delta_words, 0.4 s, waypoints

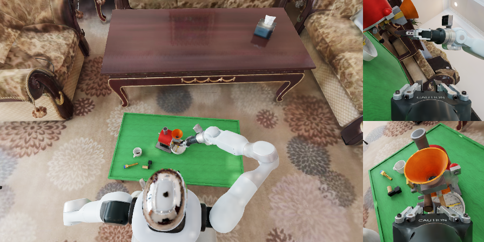R 19 1295 572, -66 74 10, 50 33 80, 21. L 9 1295 372, 84 -9 54, 24 -83 -51, 25. Camera 1651, 2 86 51, 100 -2 0

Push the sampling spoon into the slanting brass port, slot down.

R left 5 down 2 away 2 tipaway 0 close 21 L right 0 open 1
